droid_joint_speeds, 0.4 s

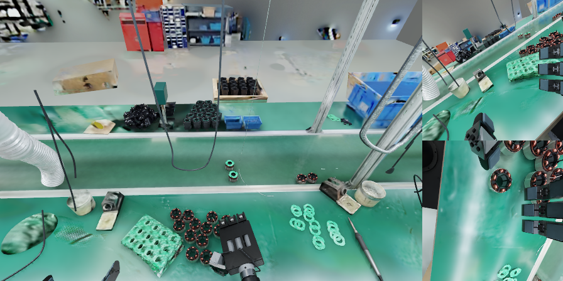R joints 82 -98 -121 -69 71 -46 -93, 305 -69 66, -10 -20 -97, -88 48 0, 75, tips -112 -54 138, -132 -140 135, -107 -160 138, -81 -177 131. L joints -9 -65 -158 134 -116 -81 -17, 218 409 141, 89 29 -35, 30 -95 -3, 114, tips -111 41 144, -161 174 130, -136 197 130, -109 215 122. Torso joints 27. Base. Camera 41 2 816, 75 0 -66, 0 -100 0

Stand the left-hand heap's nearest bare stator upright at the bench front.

[0.04, 0.03, -0.01, 0.10, 0.00, -0.03, 0.10, 0.41, -0.001, -0.003, -0.002, 0.013, 0.015, -0.001, 0.012, 0.015, 0.000, 0.009, 0.012, -0.001, 0.00, 0.00, 0.00, 0.00, 0.00, 0.00, 0.00, 0.00, 0.000, 0.000, 0.000, 0.000, 0.000, 0.000, 0.000, 0.000, 0.000, 0.000, 0.000, 0.000, 0.000, 0.000, 0.000, 0.000]
